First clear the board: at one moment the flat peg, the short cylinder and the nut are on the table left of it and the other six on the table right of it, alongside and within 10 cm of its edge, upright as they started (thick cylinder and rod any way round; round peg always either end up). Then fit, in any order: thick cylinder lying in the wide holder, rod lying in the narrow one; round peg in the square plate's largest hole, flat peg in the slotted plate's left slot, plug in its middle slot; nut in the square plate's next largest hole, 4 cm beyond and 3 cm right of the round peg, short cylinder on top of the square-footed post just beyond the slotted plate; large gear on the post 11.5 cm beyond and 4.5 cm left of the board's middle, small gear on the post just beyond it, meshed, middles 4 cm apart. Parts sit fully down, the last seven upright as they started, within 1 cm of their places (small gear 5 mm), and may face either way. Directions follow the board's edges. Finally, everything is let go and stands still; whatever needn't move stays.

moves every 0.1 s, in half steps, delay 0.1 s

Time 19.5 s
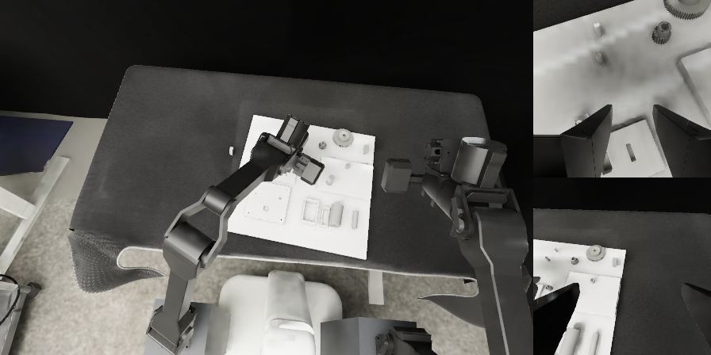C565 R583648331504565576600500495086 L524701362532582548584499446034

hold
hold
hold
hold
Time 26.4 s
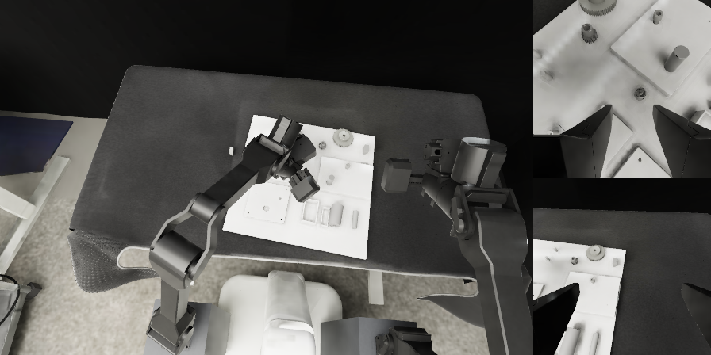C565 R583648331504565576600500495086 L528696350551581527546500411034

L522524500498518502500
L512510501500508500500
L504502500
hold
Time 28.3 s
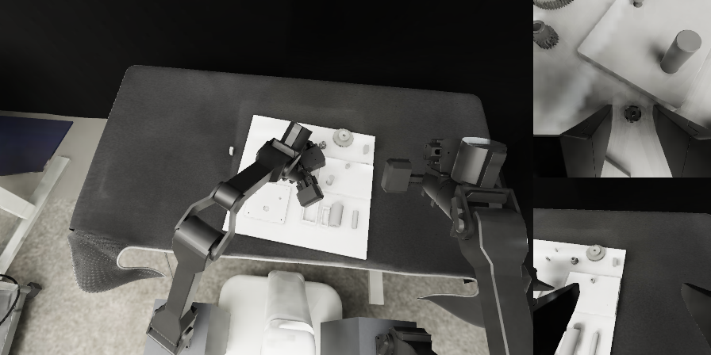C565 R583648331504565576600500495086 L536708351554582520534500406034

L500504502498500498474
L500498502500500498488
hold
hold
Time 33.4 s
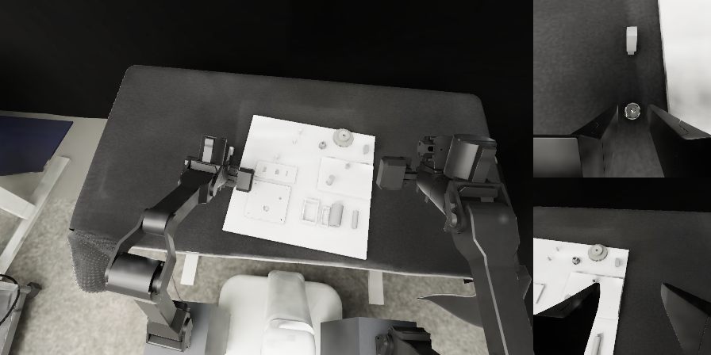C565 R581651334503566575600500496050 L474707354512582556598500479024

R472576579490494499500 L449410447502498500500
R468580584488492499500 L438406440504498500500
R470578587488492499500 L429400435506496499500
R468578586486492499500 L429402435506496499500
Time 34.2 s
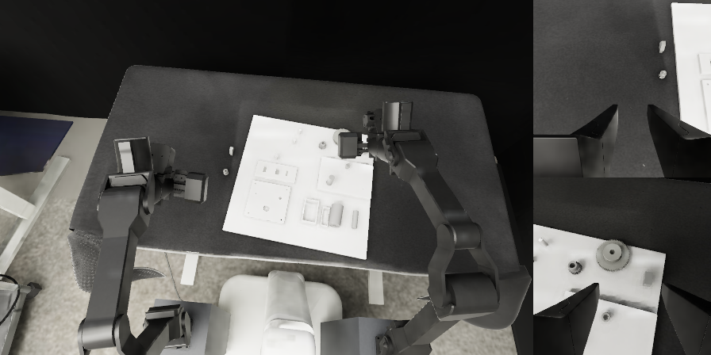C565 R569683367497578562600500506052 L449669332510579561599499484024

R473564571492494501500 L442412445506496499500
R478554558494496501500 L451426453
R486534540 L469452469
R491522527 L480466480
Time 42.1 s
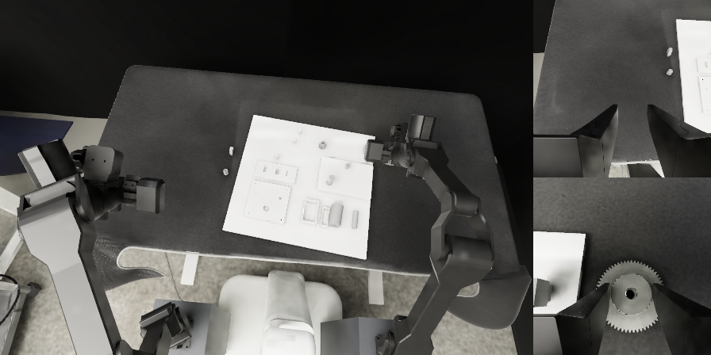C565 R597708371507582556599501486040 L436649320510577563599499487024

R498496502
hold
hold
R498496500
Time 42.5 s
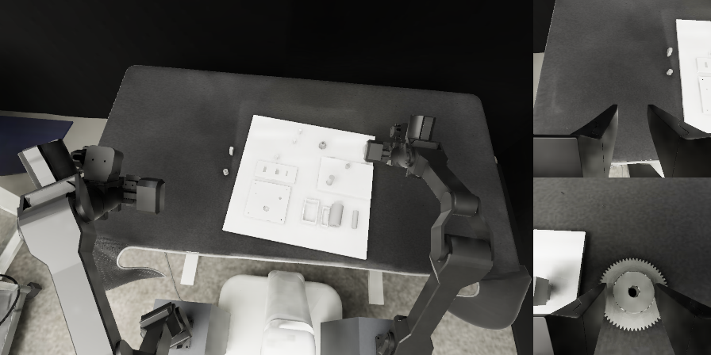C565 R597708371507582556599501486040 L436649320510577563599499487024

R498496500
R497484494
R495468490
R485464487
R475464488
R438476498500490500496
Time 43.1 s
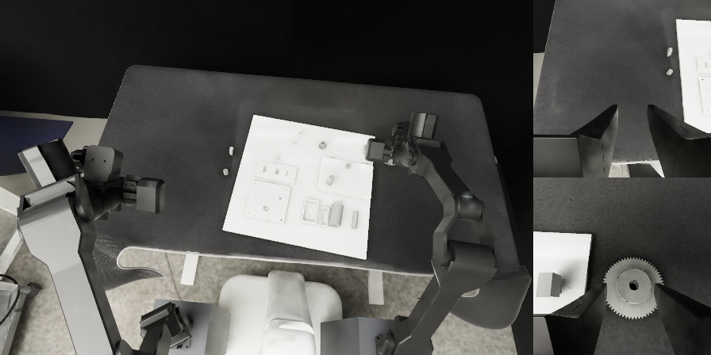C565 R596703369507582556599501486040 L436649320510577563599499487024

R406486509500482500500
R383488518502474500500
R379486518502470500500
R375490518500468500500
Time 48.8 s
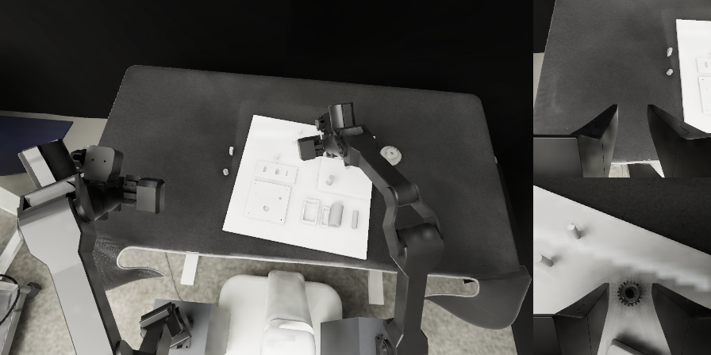C565 R547706379487582556597500523029 L436649320510577563599499487024

R500500502500500500486
hold
hold
hold
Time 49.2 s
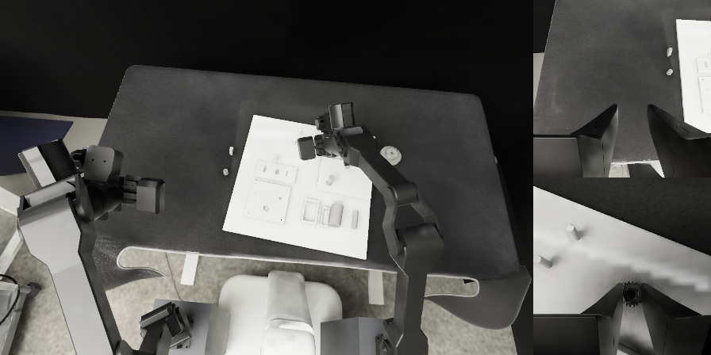C565 R547706379487582556597500523013 L436649320510577563599499487024

R502480500500500500505
R508462495
R513462491
R521476488
R513494491
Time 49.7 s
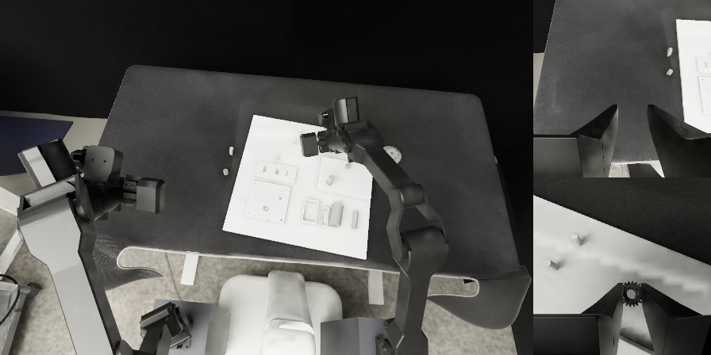C565 R549701378487582556597500522013 L436649320510577563599499487024

R504498498
hold
hold
hold
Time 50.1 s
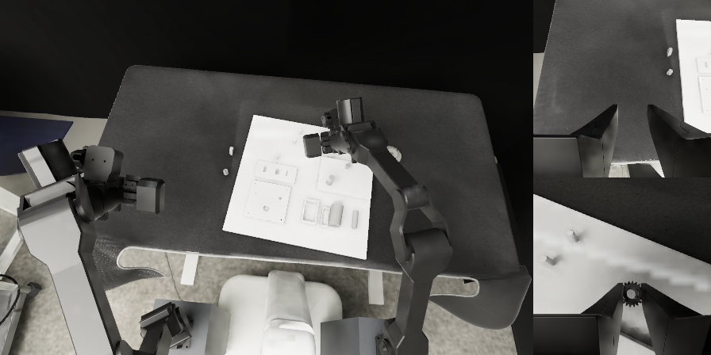C565 R550700377487582556597500522013 L436649320510577563599499487024

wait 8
R504500500
R500500498
hold
hold
hold
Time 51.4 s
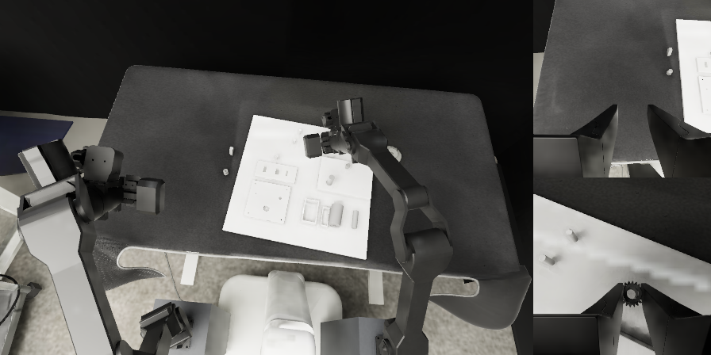C565 R550700377487582556597501522013 L436649320510577563599499487024

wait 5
R519502490500504500500
R534502481
R567500465500514500500
R588502453500520500500
R601504442500526500500
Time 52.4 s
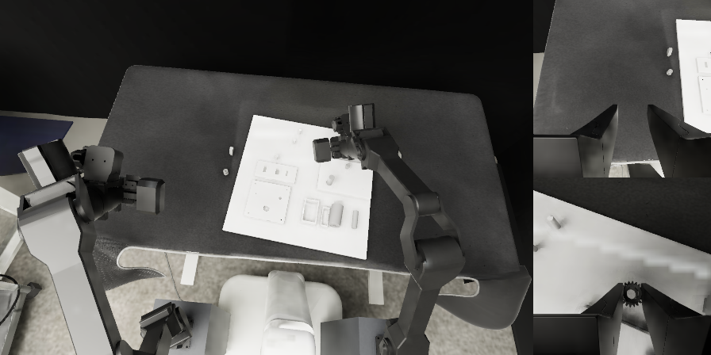C565 R559700372490582556599500517013 L436649320510577563599499487024

R607504439500528500500
R607504441502528500500
R601504444500526500500
R584514454500522500500
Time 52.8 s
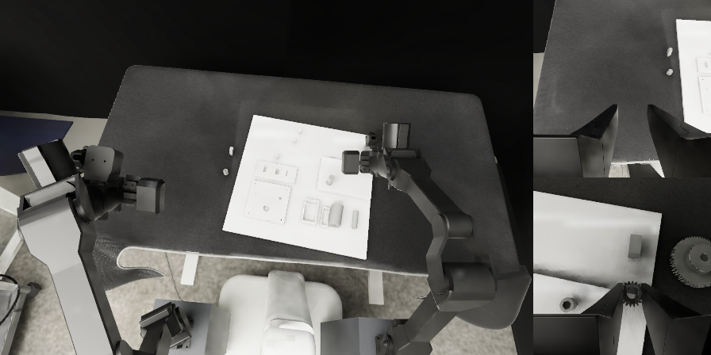C565 R579701360501582557600500499013 L436649320510577563599499487024

R569524463500516500500
R538530478500508500500
R517530488
R504522498
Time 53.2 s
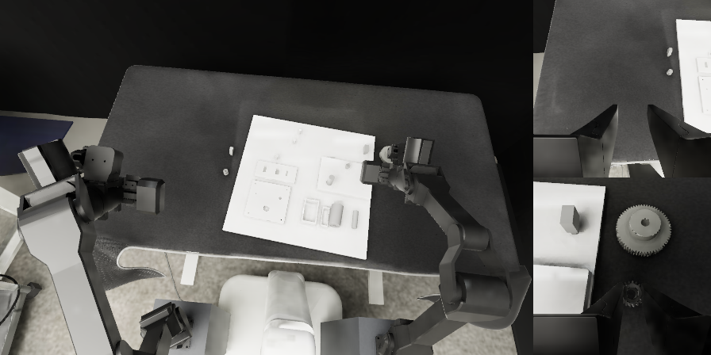C565 R591705354507582557599500488013 L436649320510577563599499487024

R502518500
R502508500
hold
hold
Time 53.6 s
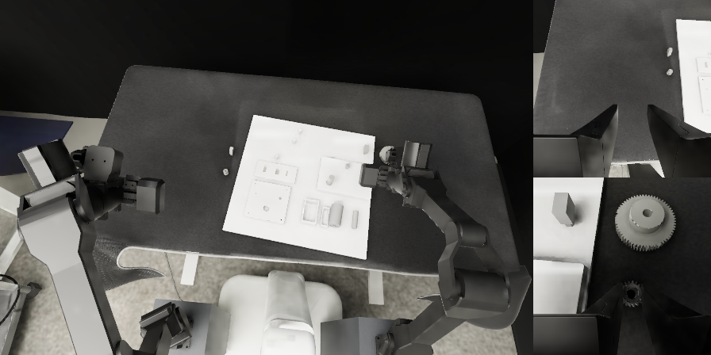C565 R591708354507582557599500489013 L436649320510577563599499487024

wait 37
R500500500500500500514
R502500500500502500511
R502500500500502500506
hold
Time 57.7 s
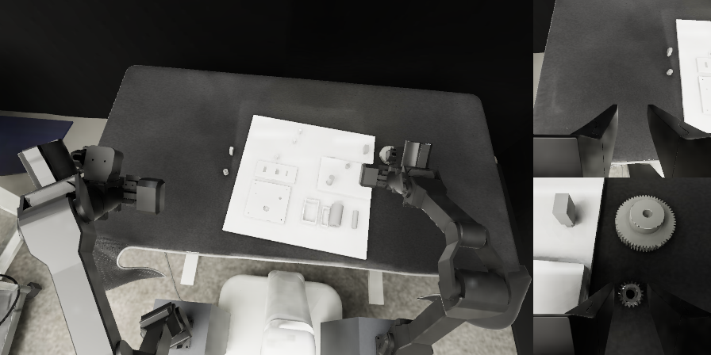C565 R591708354507582557599500488024 L436649320510577563599499487024

hold
hold
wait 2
R499488494
R499478488
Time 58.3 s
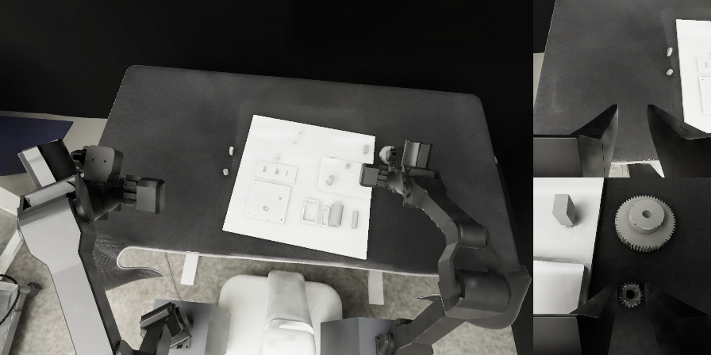C565 R591708353507582557599500488023 L436649320510577563599499487024

R488472503500500500509
R478474522500498500509
R463474552
R453478569500502500500
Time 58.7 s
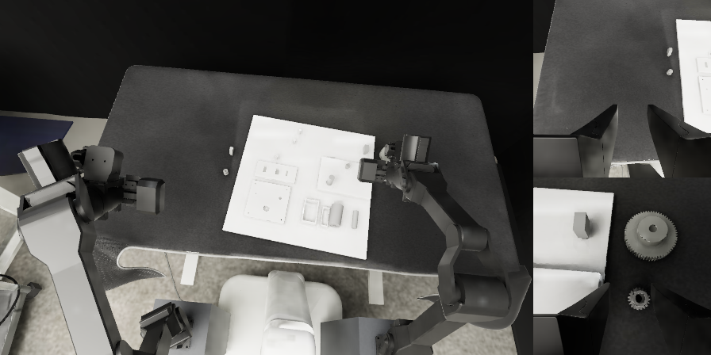C565 R588702356506582557599500489033 L436649320510577563599499487024

R455482569
R458486558
R474488541
R485492528
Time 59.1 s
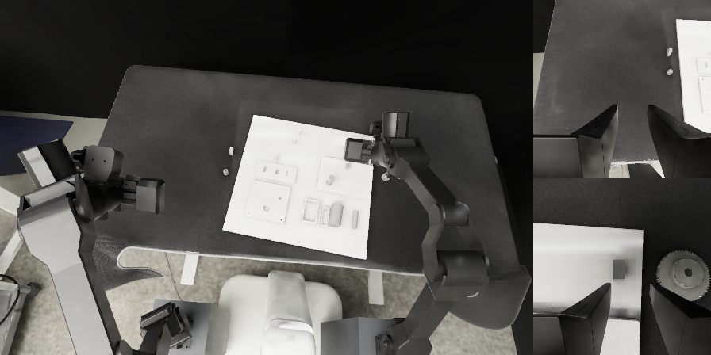C565 R580699369507582557599500488033 L436649320510577563599499487024

R493498513
R498498504
hold
hold
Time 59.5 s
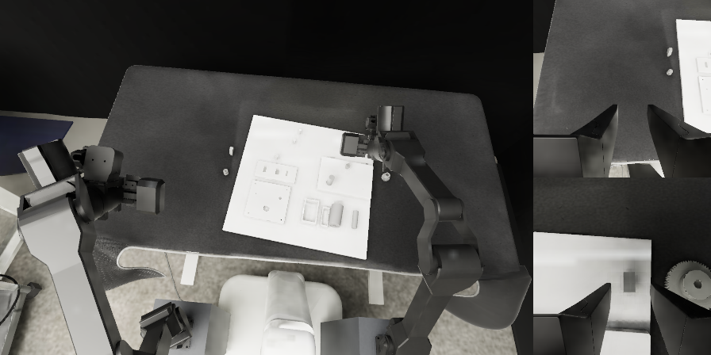C565 R578698371507582557599500488033 L436649320510577563599499487024

R498502498
R502504498
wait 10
R501516506
R499528514502498502500
R504538516
R506538516
R501528512
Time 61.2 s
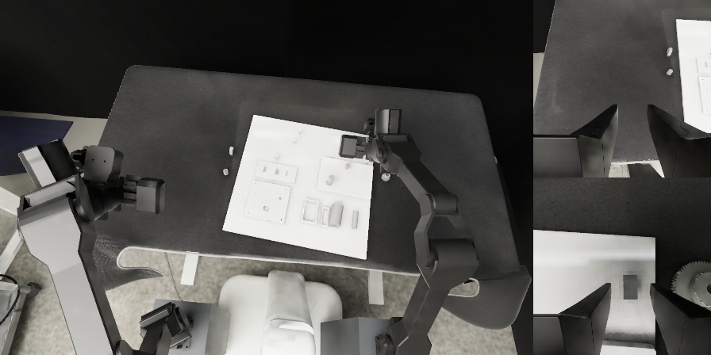C565 R579704373507582557599501488033 L436649320510577563599499487024

R499516508
R500504504500500500474
R500500502500500498474
R500498502500500498488
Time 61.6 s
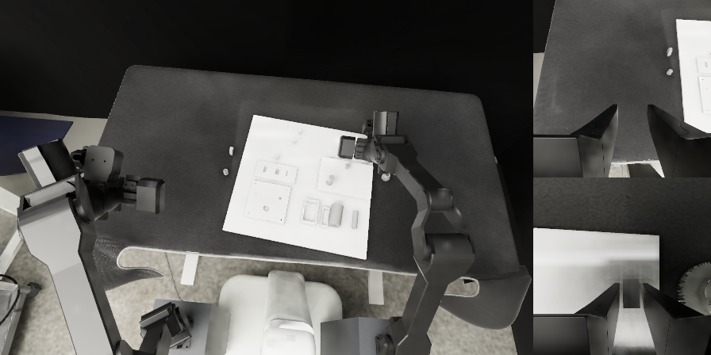C565 R579707375507582557599501488014 L436649320510577563599499487024

hold
hold
hold
R498480500502498500504
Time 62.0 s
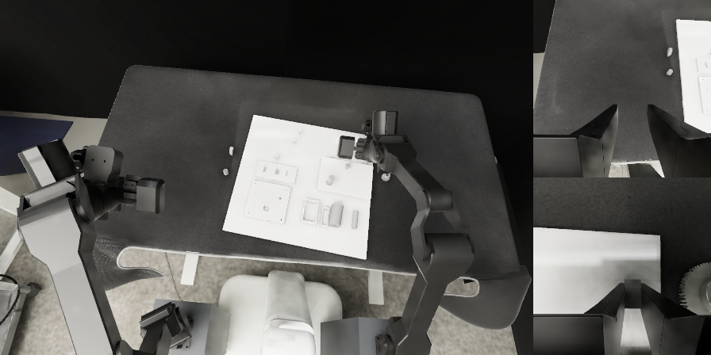C565 R578707375507582557599500488010 L436649320510577563599499487024

R502458496
R502462484
R505478473
R504494481
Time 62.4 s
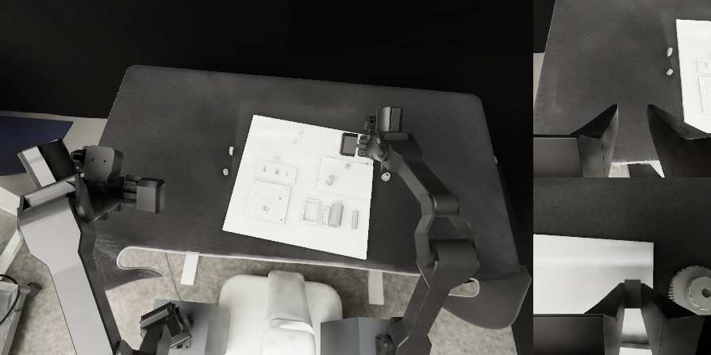C565 R579702373507582557599500488010 L436649320510577563599499487024

R501498492
hold
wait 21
R504500480
R508504457498502502500
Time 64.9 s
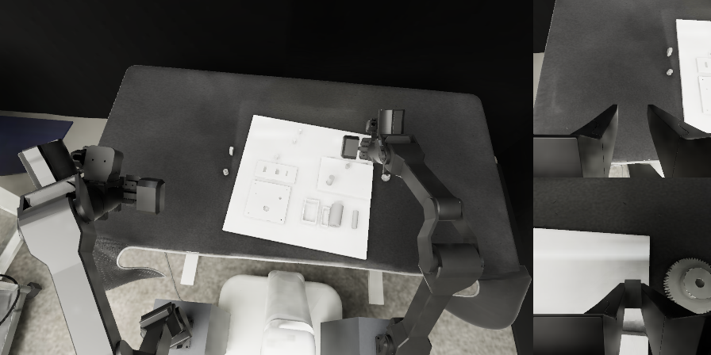C565 R579701370507582557599500488010 L436649320510577563599499487024

R512508422498504500500
R518510398500506500500
R518512380500508500500
R520512375498508500500
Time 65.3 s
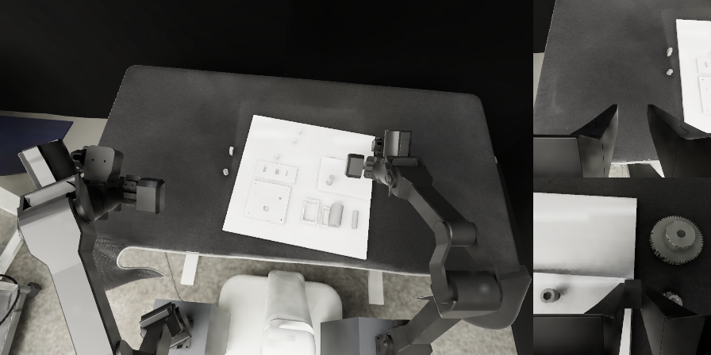C565 R581702354508582557599500486010 L436649320510577563599499487024

R517516390498508500500
R515522408500506500500
R510528441
R507530465
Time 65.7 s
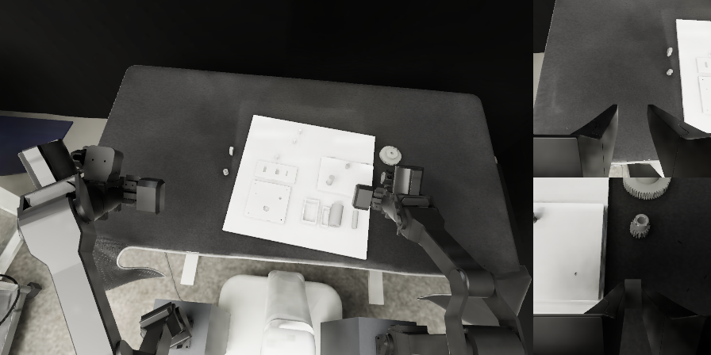C565 R585705334510582556598500482010 L436649320510577563599499487024

R503524486
R502518496
R502510500
R502504498
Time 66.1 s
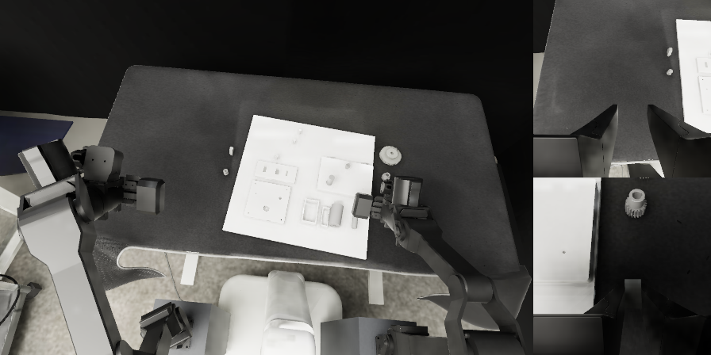C565 R585709331511582557598500481010 L436649320510577563599499487024

hold
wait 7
R500500500500500500514
R500500500500502500514
R502502500500502500510
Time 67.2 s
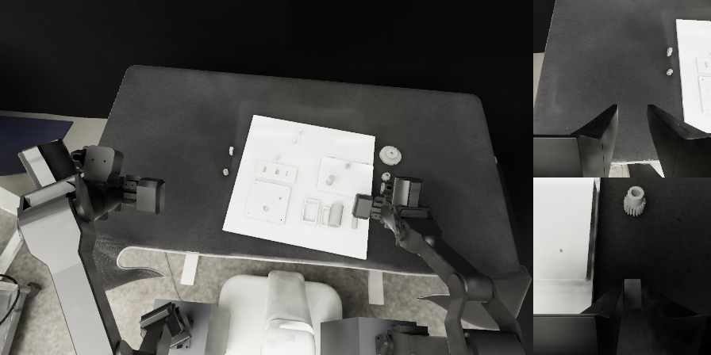C565 R585709331511582557598500481020 L436649320510577563599499487024

hold
hold
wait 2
R497484494
R497470486
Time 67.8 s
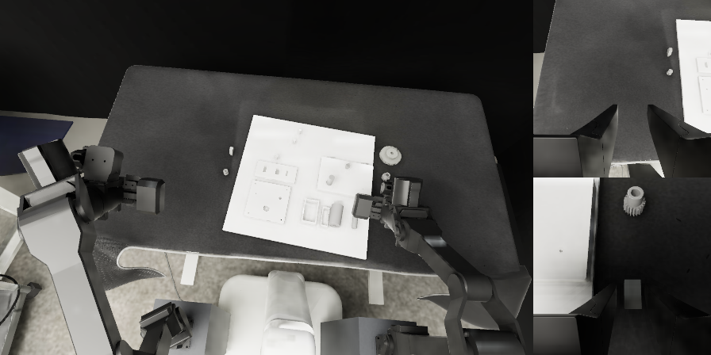C565 R585709331511582557598500481024 L436649320510577563599499487024

R487460489500498500512
R475458494500496500512
R443462518500484500506
R415470535500470500500
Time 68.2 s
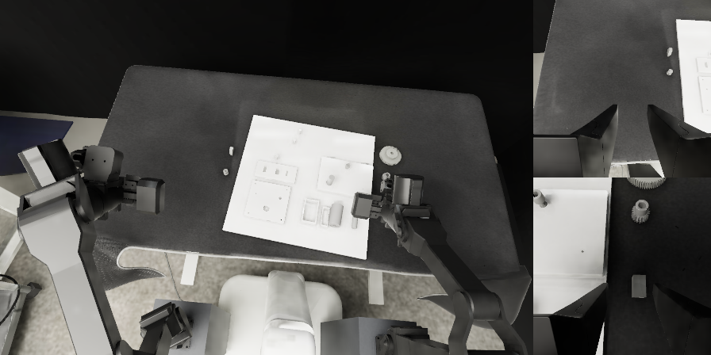C565 R581702329509582557599500484037 L436649320510577563599499487024

R392472547500456500500
R386474549500448500500
R398474544500456500500
R413478537500466500500
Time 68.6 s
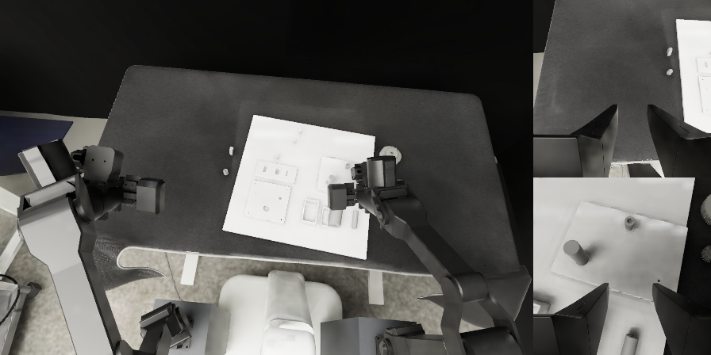C565 R561696339492582557599500513036 L436649320510577563599499487024

R442486526500480500500
R460490518500488500500
R483496508
R494498503
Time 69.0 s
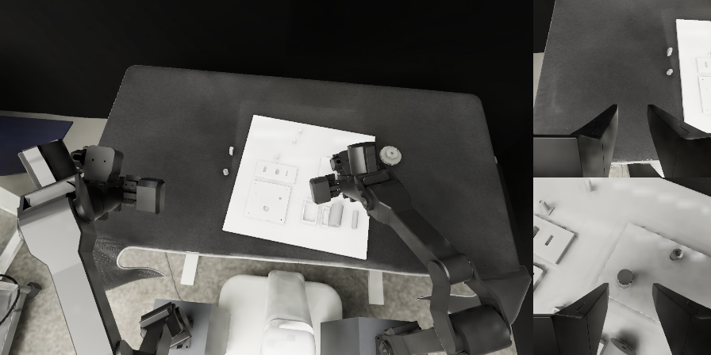C565 R551694343485582555596500526036 L436649320510577563599499487024

hold
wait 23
R499518508
R495534515
R496546517
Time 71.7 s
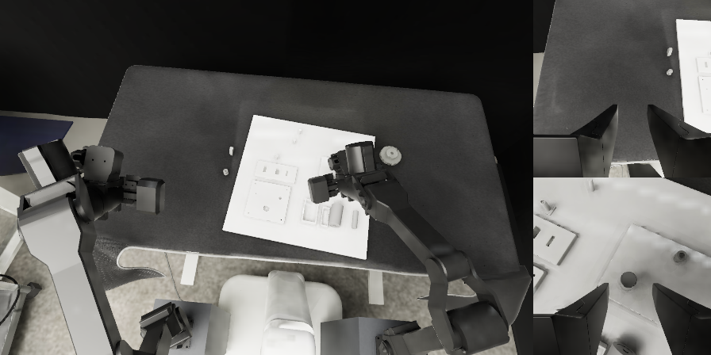C565 R550696344485582555596500527036 L436649320510577563599499487024

R494542519
R497534512
R497522508
R498510504500500500472
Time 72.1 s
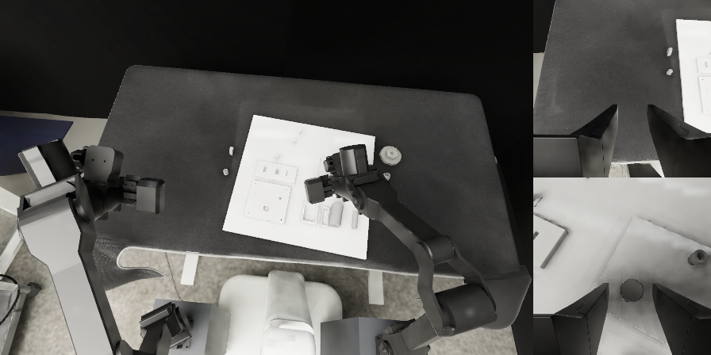C565 R549703347485582555596500527036 L436649320510577563599499487024

R500502502502500500472
R500500500500500500486
hold
hold
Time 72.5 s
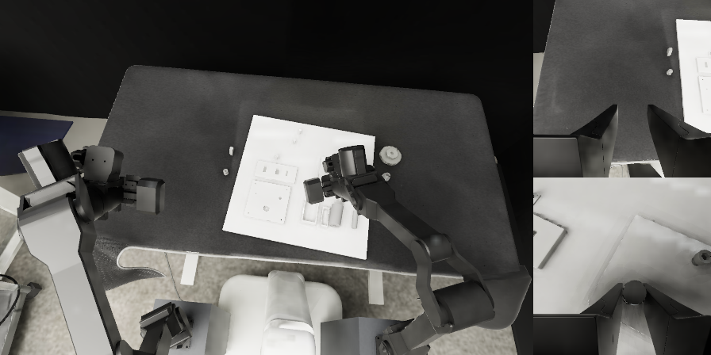C565 R549704347484582555596500527013 L436649320510577563599499487024

hold
R500488500500500500504
R500474500
R504460500
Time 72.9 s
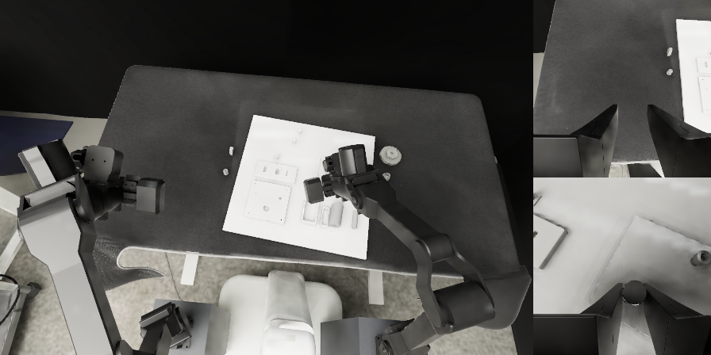C565 R549703347485582555596500527013 L436649320510577563599499487024

R504452498
R514462497
R526478497
R518490498
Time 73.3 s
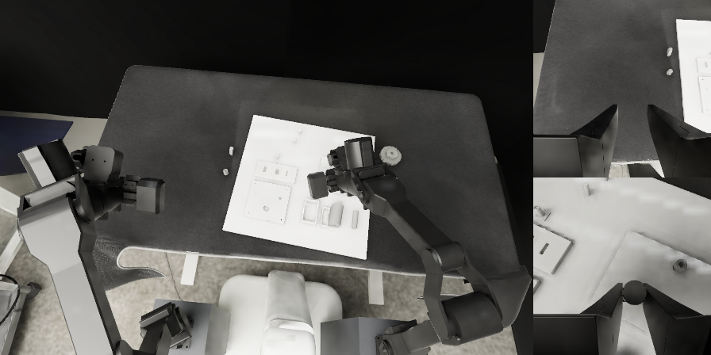C565 R551695347485582555597500526013 L436649320510577563599499487024

R506496499
hold
hold
hold
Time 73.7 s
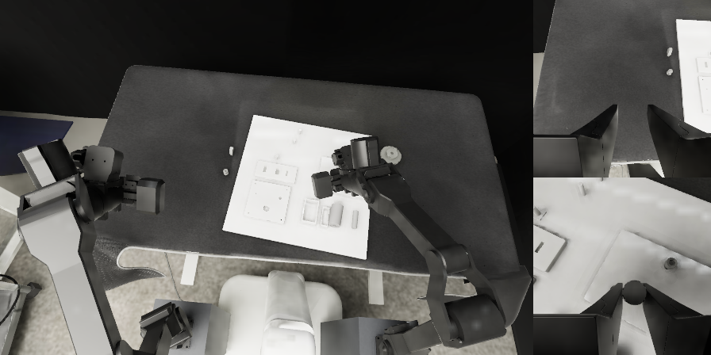C565 R553695347485582555596500526013 L436649320510577563599499487024

hold
R520502498500504500500
R542506494500508500500
R577510490500520500500
R599510488500530500500
R613512485500536500500
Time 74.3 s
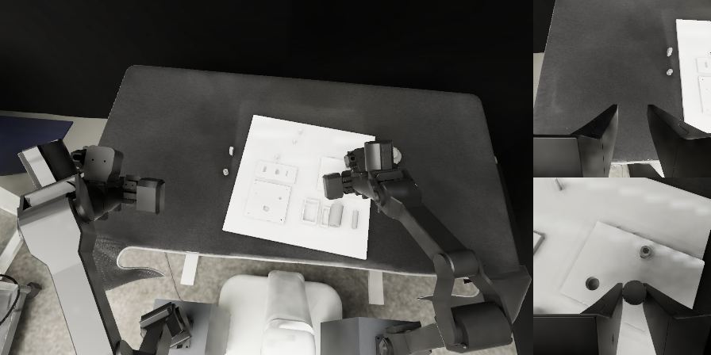C565 R563696346490582556598500518013 L436649320510577563599499487024

R617514484500538500500
R597524486500532500500
R581532490500524500500
R546534495500512500500
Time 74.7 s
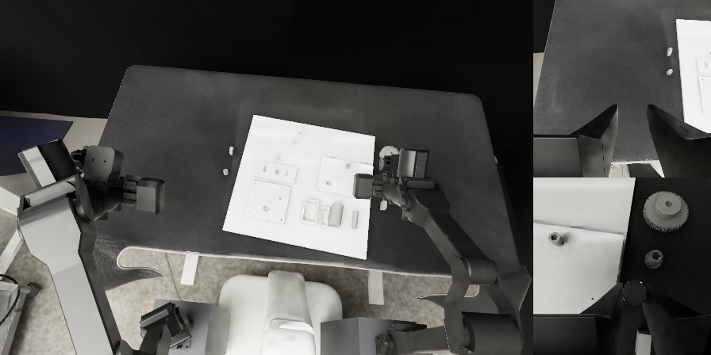C565 R584699343504582557600500494013 L436649320510577563599499487024

R524532500500506500500
R504524502
R502516500
R502510500
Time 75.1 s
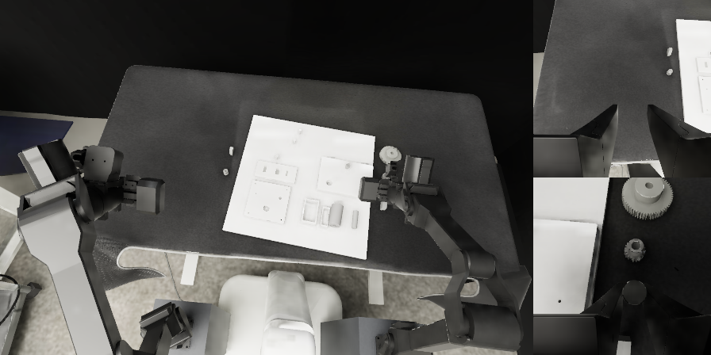C565 R589705342506582557599500490013 L436649320510577563599499487024

hold
hold
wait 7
R500500498500500500515
R500500500502500500515
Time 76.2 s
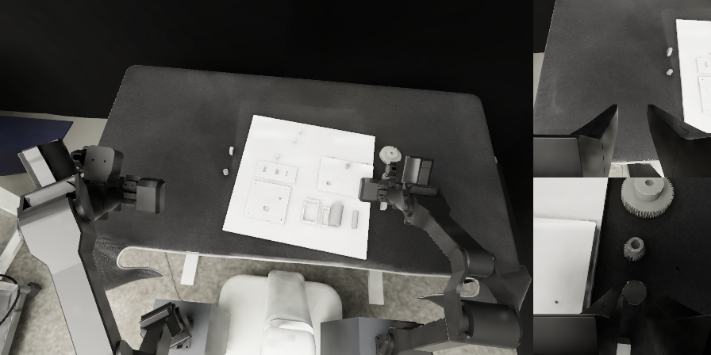C565 R589706342506582557599500489015 L436649320510577563599499487024

R500500500502500500510
hold
hold
hold
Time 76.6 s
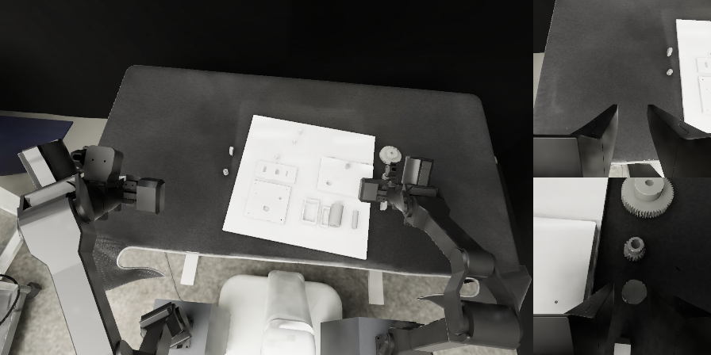C565 R589706342506582557599500489028 L436649320510577563599499487024

hold
R499486494
R497472486
R496456482
R494450479
R472466503498496500505
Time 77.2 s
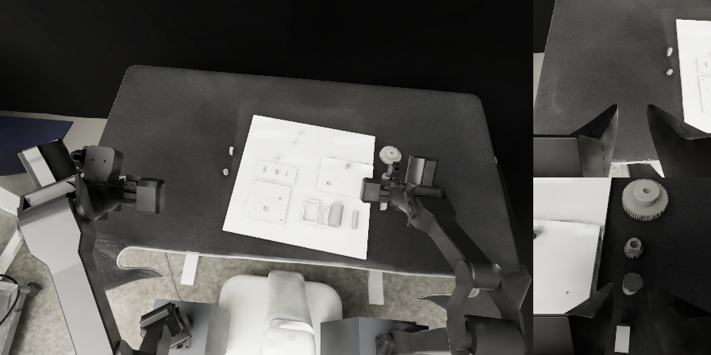C565 R588700339506582557599500490028 L436649320510577563599499487024

R455484529500492500505
R427494551500480500500
R412500561500472500500
R416500561502474500500
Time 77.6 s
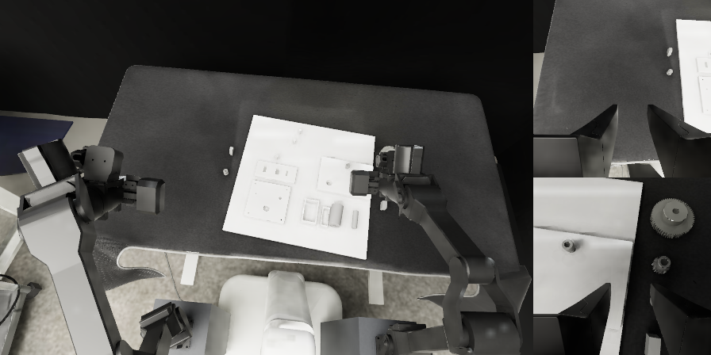C565 R577696346501582557600500499033 L436649320510577563599499487024

R425502552500478500500
R451500537500488500500
R468500525500494500500
R487502509
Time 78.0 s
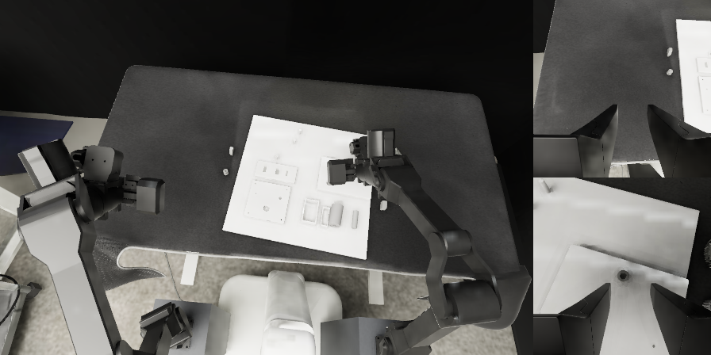C565 R564697355493582557599500512033 L436649320510577563599499487024

R496500504
hold
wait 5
R501514508
R499532514
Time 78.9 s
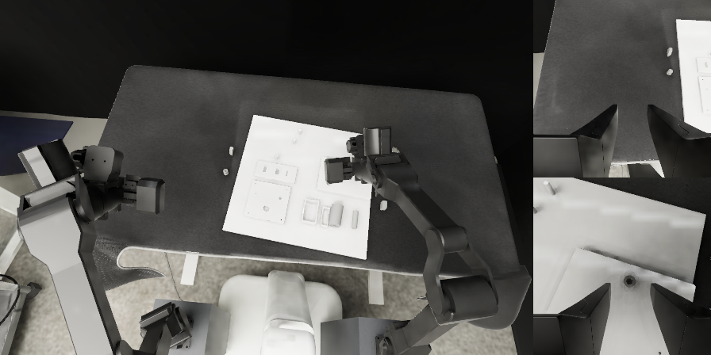C565 R563697356492582557599500513033 L436649320510577563599499487024

R500538516
R500536516
R499530510
R499518506
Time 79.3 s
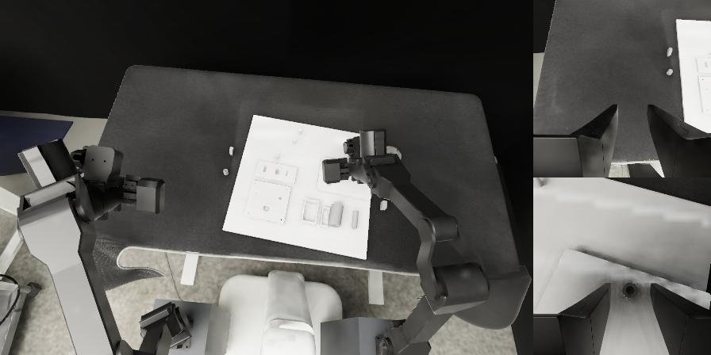C565 R563704359493582557599500513033 L436649320510577563599499487024

R500508502500500500474
R500502502502500500474
R500504500500500500488
hold
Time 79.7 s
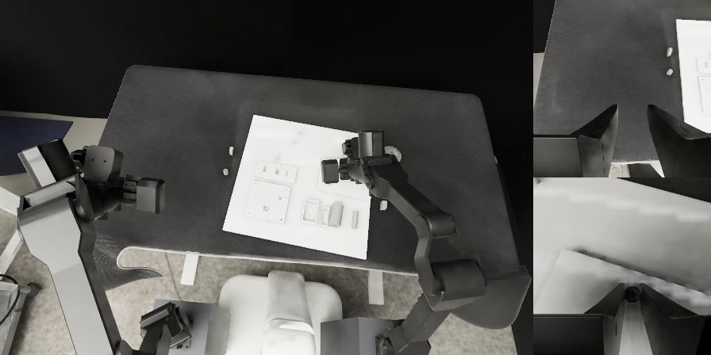C565 R563706360492582557599500513010 L436649320510577563599499487024

hold
hold
R500484500500500500504
R502476498
R500462496
